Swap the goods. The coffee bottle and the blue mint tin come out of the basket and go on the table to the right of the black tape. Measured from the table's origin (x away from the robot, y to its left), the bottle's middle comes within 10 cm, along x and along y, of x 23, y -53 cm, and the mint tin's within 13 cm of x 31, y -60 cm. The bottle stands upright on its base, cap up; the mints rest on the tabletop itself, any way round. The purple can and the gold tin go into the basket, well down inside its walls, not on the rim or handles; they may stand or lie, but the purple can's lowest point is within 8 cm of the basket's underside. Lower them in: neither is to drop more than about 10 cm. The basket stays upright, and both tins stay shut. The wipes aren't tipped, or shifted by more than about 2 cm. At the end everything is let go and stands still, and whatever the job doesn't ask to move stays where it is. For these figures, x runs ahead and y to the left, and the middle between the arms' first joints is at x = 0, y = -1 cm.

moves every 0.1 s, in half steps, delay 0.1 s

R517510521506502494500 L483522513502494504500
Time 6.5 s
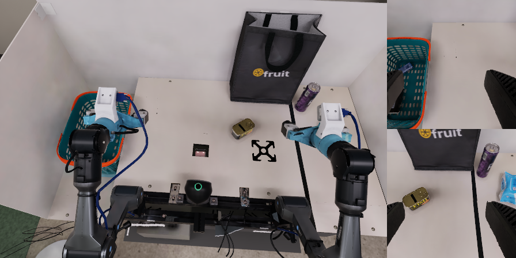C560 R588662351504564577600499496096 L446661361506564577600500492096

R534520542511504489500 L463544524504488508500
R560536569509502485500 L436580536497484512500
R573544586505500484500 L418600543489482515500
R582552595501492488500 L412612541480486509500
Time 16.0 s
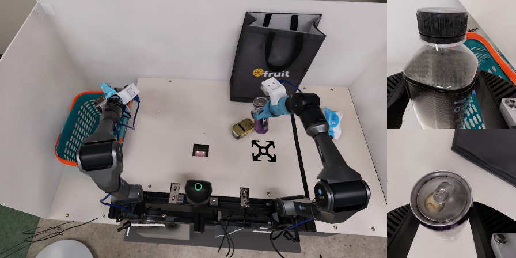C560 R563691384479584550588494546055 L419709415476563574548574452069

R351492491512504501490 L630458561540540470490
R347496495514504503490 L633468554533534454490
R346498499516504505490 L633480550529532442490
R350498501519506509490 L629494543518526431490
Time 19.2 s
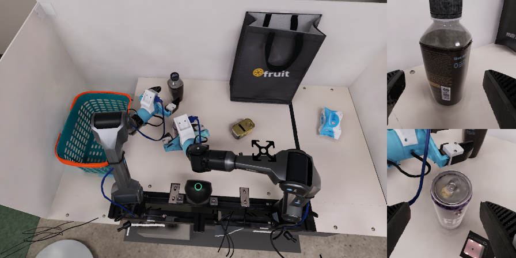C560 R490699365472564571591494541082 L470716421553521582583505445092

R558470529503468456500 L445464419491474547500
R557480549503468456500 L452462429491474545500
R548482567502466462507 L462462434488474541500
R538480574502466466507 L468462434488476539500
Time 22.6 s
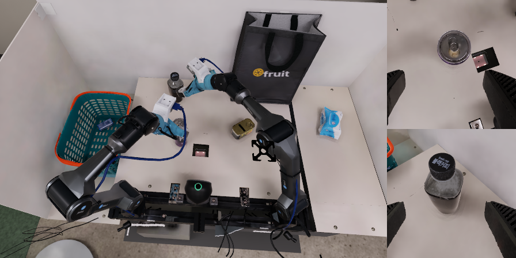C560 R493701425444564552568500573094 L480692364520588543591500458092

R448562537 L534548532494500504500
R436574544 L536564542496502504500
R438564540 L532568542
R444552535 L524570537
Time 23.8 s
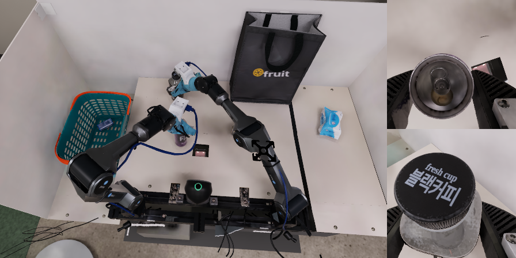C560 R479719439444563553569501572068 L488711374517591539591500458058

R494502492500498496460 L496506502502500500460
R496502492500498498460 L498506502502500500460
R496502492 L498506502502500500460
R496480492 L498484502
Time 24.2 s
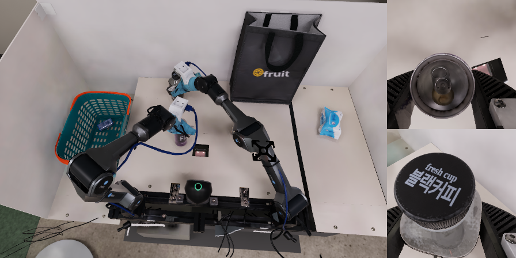C560 R479719439444564553569501572068 L488711374518590539591500458055

R496458492 L498462502
R496448492502500500490 L498452502
R498448492 L498450500
R498454494504500502490 L496450498
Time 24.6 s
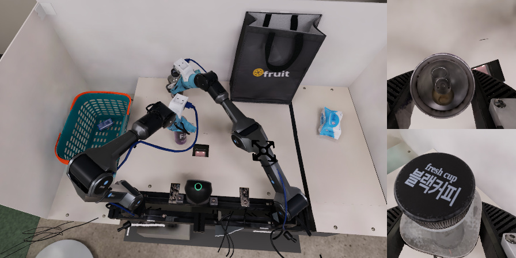C560 R479712439443563553569501572068 L488706375517591539591501459055

R498454492506500502490 L498450498
R498470492 L498464498
R498484494 L498478498
R496486492 L498490498
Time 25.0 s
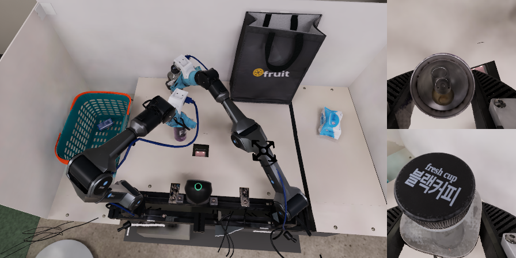C560 R479709439443561554569500572068 L488700375516591539591501460055

R496484494 L498492498
R496484494 L500490498
R496482496 L500492498
R494480496 L500490498
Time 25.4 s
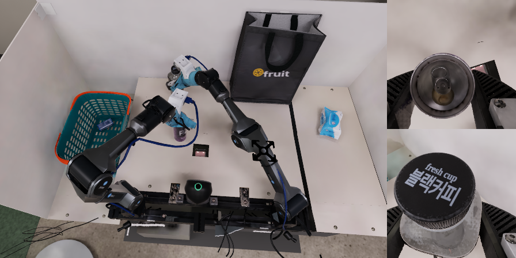C560 R479709438443562554569501572068 L488700375516591539591501460055

R494480496 L498490500
R494480496 L498490500
R494480496 L500490500
R494480496 L500490500
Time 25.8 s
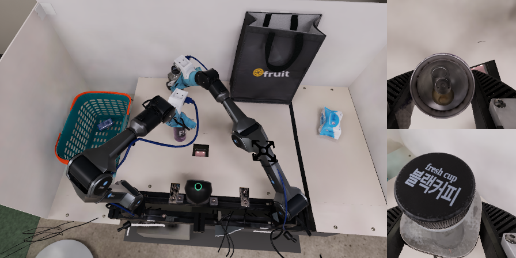C560 R479709438443562554569501572068 L488700374516591539591501460055

R494480496 L500490500
R494482496 L500492500
R496488498 L500492500
R498492498 L500492500
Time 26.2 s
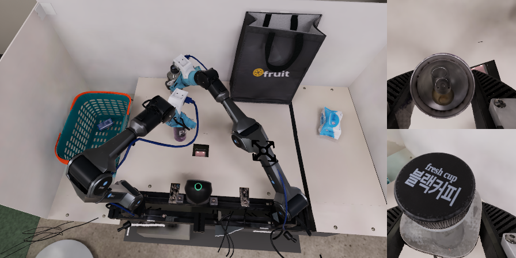C560 R478708438443561554569500573068 L488700374516591539591501459055

R500494500 L500492500
L500492500
L500494500
L500494498
L500494498
L500494500
L498494500
L498494500
L500496498
L500494500
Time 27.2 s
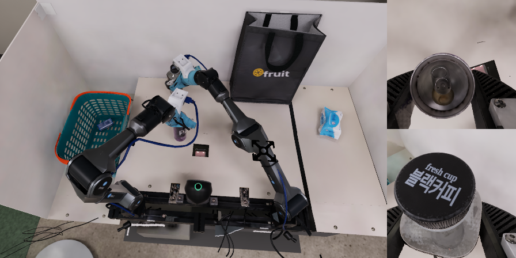C560 R478707438443561555569499572067 L488700375517591539591501459055

L500494500
L500494500
L500494500
R515496487492504494490 L484492501506510506490
R531492476485508491490 L470490504511516513490
R562486456481516485490 L444488509516526527490
R583482441479520483490 L423490512520534539490
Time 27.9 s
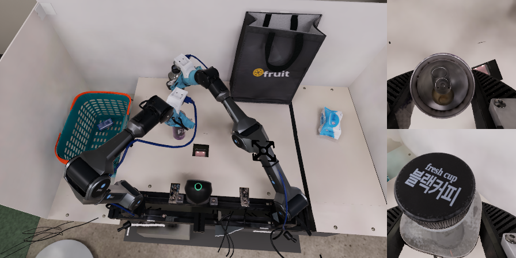C560 R483706435448567553572501570067 L485697375516589542588506452055

R604484430481526483490 L401492516523540549490
R614482425487528485490 L391492518523544555490
R626486425491530488490 L387492519523544559490
R634488422495532490490 L385494519522544561490
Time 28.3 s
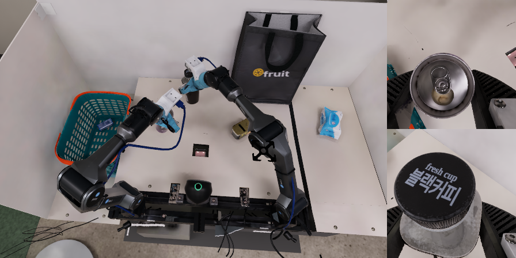C560 R501701421463577552581499558067 L469695378504586551569535436055

R642490426498532494490 L385494519519540559490
R648492429500532496490 L389494520517538555490
R655492437502530498490 L393498518513532549490
R659494441504530498490 L397502516511526545490
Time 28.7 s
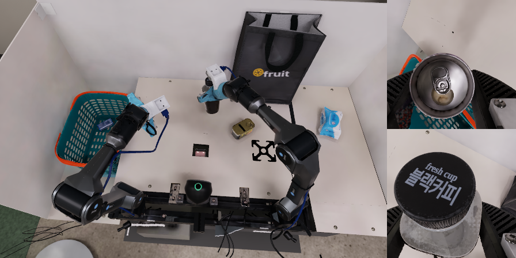C560 R524698407475578557590497544067 L451693380491580559540557428055

R661496443504530500490 L400512510504516536490
R661498445504530500490 L404520508500508526490
R661500447506532500490 L408534501495498512490
R661502449506534500490 L416542497494490500490
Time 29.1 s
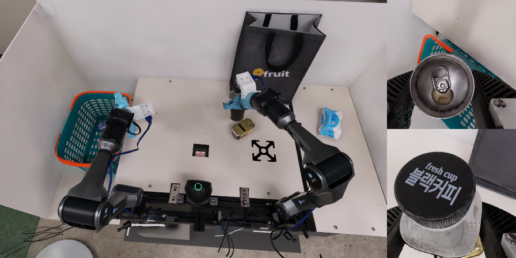C560 R551696397485577562596496527067 L433695381480578559527562427055

R663506449506536500490 L420554495491480488490
R663508449506536500490 L423562492489474481490
R661512447506538500490 L427570492488470473490
R657516445506538502490 L429574490490468467490
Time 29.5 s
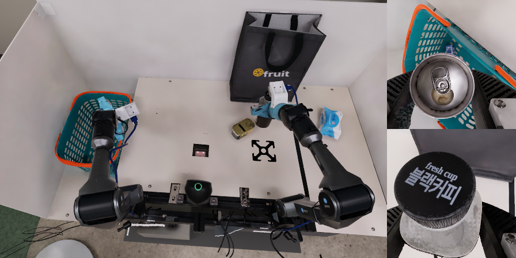C560 R579695388500574567600495505067 L419703379480583552543555429055

R655520445506542502490 L433578490490464461490
R655522447508542500490 L437582490492462458490
R655524447510544499490 L443584489491460454490
R655526445510546499490 L443584491495460450490
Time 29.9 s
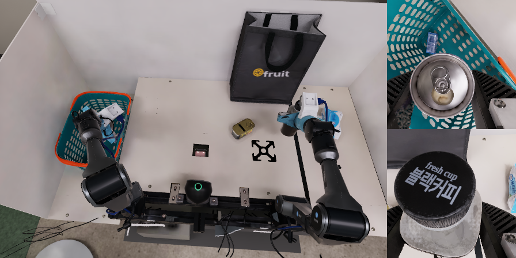C560 R602696379515571569598496483067 L410714377488589543566540436055

R647528447512544499490 L450584493497460450490
R641532450512542499490 L456582495497462448490
R626538457512538499490 L468580496497468452490
R612544461510534499490 L476578495497472456490
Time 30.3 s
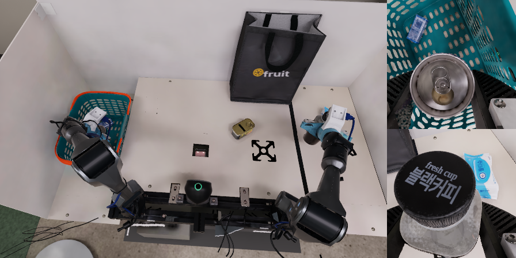C560 R629700370534565567590498456067 L399730375505591540589514457055

R584556471508526502490 L488570497500482466490
R561560476504520502490 L494564496500488474490
R533560486502512502490 L500552498501494484490
R518558491500506502490 L502544498500496492490
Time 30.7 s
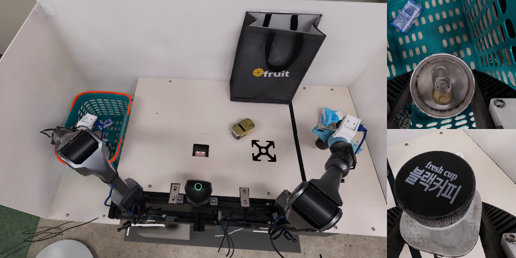C560 R639706367541562567585500447067 L397739375515590541593501464055

R510552491 L502536498
R506548492 L506534496
R506542492496504504490 L508532494
R503540490494504504490 L510530491
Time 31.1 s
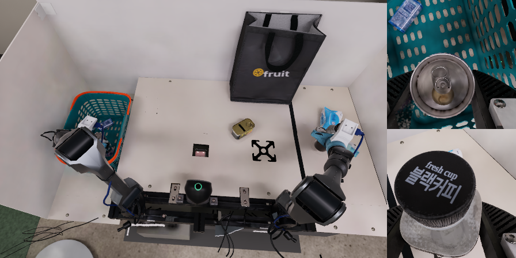C560 R640711367543560567585500447067 L396744376515590542594500465055

R501534490494504504490 L510524491
R500532492496502504490 L512520491
R500528492496502504490 L510518491
R498526494496500504490 L510516491
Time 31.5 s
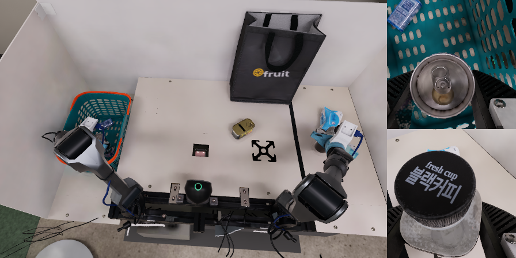C560 R641713367544560567584499446067 L396745376515590542594501465055

R498524494496502506527 L512514491498500496529
R498524492496502506527 L512514491498500496529
R496524494496502506521 L510514491498498496523
R496524494496500506500 L511514489498498496505
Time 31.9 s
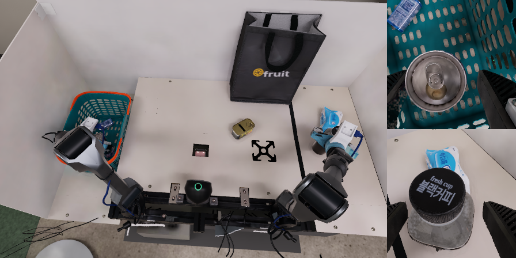C560 R642713367544560566584499445092 L396745376515589542594501465082

R496524492496500506500 L509514489
R496524494496500506500 L509514489
R496524494496500506500 L509512489
R491520488496500506500 L507506488496498496500
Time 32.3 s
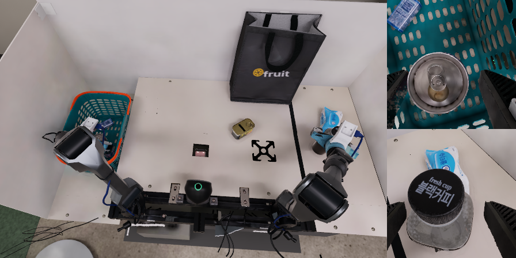C560 R642713367545560566584498445092 L396746376515589542594501465082

R487514483496500506500 L507500484496498496500
R478502473496502508500 L505482476
R472490466498500506500 L502466470
R463484456496500508500 L502452466498498494500
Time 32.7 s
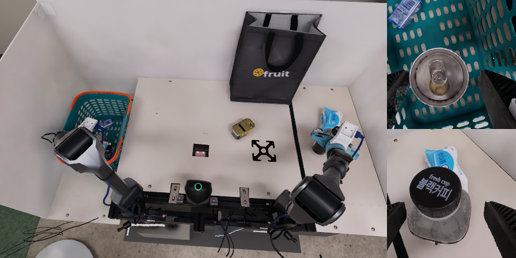C560 R640711364545560566583498445092 L396743374515590542594501465082

R459484448494500508500 L500444464498498494500
R451490451493500512500 L498446470496494494500
R447492457489500513500 L501454478494490492500
R440496469489500515500 L501466488492482492500
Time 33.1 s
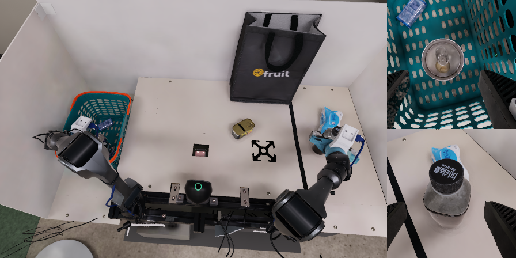C560 R633705357542562566584500446092 L394734370514590542595500467082

R437498478487500517500 L502474496489478491500
R429504488487500521500 L502484506489472491500
R426508494485498523500 L505490516489470491500
R422512502485498525500 L507500526487466491500
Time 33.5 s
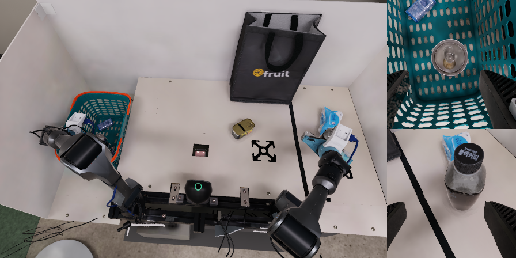C560 R621703356535569563585505447092 L393730371512591539598495482082

R418516507485498525500 L504506532488464493500
R413518513485500525500 L500514540490460495507
R411520517483502525500 L497524544490458495507
R409524521481506523500 L493532550490458499506
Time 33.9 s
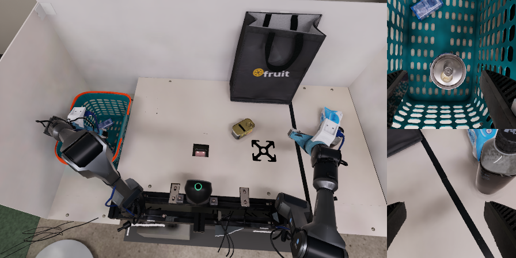C560 R608703358525575560585512449092 L394730376508593536600491499087

R409530525479508521500 L491536555490458501500
R405534527479512517500 L489540559490458505505
R402534532481516515500 L488544563490460509500
R394534538483524511500 L486550569493460512500
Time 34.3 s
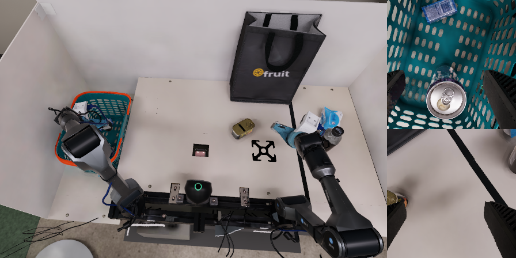C560 R591705364517583554583518447092 L393735385500595531597493522093

R390536540482530509500 L484554573497462516500
R388538545486536505500 L482558577499464518500
R388538546490540503500 L483558579501466518500
R396538544494542500500 L484554577505470518500
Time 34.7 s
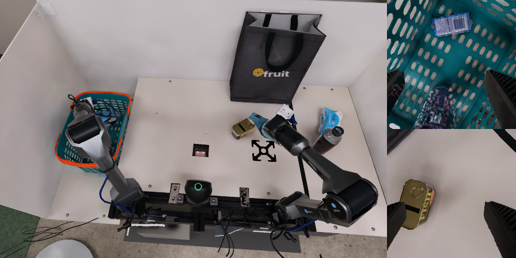C560 R571710372518587545572519434092 L391744397486596526591502541094

R404538542498542498500 L488552573505474518500
R428532532500538496500 L493544560507482516500
R447530525500532494500 L497536548507488514500
R479522511498520494500 L498522530505494510500
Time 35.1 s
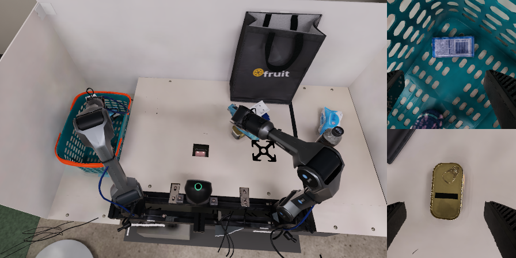C560 R553714380524587542556523421092 L389753407473593524584510553094

R500518502496512492500 L499510518502496506500
R512516495496506492500 L501504510
R514514495496502492500 L502502506
R514514493495502490500 L504504502
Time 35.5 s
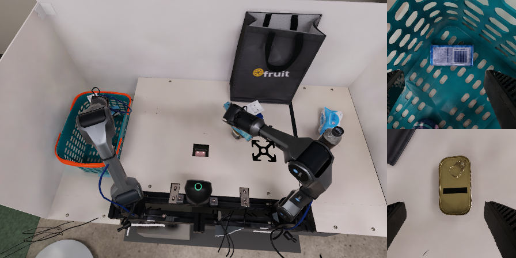C560 R550714382526587542551524417092 L389754410470592525582512555094

R514516493495502490500 L504506502
R514516493494502492500 L504506502
R514516493494502492500 L504506502
R514516493494500492500 L504506502
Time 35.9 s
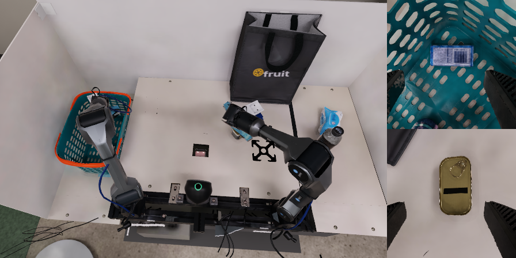C560 R549714382526587542551524418092 L389754410470592525582512555094

R514516493494500492500 L504506502
R514516493494502492500 L504504502
R514516493494500492500
R514516493494500492500
